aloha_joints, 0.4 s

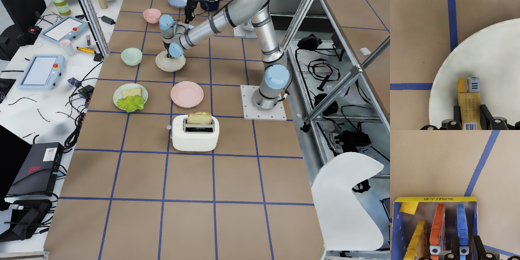R joints 85 -85 131 -150 -83 -205, 486 -249 94, 24 10 -97, -36 93 0, 18. L joints -103 -124 -97 -47 74 168, 581 20 27, -3 -28 -96, 2 96 -28, 24. Camera 456 1138 999, -4 -49 -87, -100 -1 5
[-1.805, -2.162, -1.690, -0.813, 1.297, 2.930, 0.28, 1.490, -1.488, 2.279, -2.609, -1.456, -3.575, 0.20]

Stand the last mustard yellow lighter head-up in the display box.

[-1.799, -2.119, -1.681, -0.864, 1.289, 2.910, 0.00, 1.496, -1.536, 2.237, -2.527, -1.407, -3.523, 0.39]
